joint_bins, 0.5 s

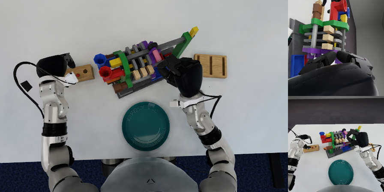R joints -16 -30 26 -17 -33 10 -23, 344 -44 198, 57 74 -37, 42 13 90, 0, tips -10 80 120, -10 87 118, -48 41 56. L joints -22 37 -6 12 46 16 -25, 369 256 84, 14 -18 -97, 99 2 14, 28, tips 9 59 124, 10 96 131, 47 35 55. Camera 155 15 692, 20 -1 -98, -3 -100 1

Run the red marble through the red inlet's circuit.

128 128 128 128 128 128 128 0 128 128 128 128 128 128 128 128 128 128 128 128 129 128 128 129 67 128 128 128 128 128 128 128 128 128
